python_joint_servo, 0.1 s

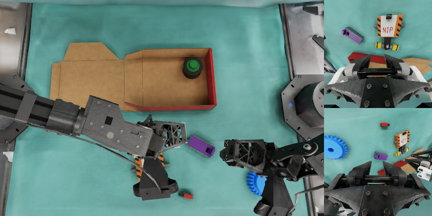R joints 35 -10 44 -20 39 -29, -143 -178 114, 0 39 -92, 20 90 38, 39. L joints -15 21 1 10 62 64, -87 8 104, 12 -14 -98, -11 98 -16, 47. Camera -140 10 680, 21 -2 -98, -1 -100 2
right.servo_j([0.612, -0.182, 0.769, -0.352, 0.684, -0.511])
right.gripper.move(0.039)
left.servo_j([-0.269, 0.372, 0.013, 0.180, 1.081, 1.109])
left.gripper.move(0.047)

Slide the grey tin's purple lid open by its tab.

right.servo_j([0.693, -0.139, 0.747, -0.468, 0.749, -0.807])
right.gripper.move(0.040)
left.servo_j([-0.190, 0.448, -0.101, -0.005, 1.018, 0.880])
left.gripper.move(0.052)
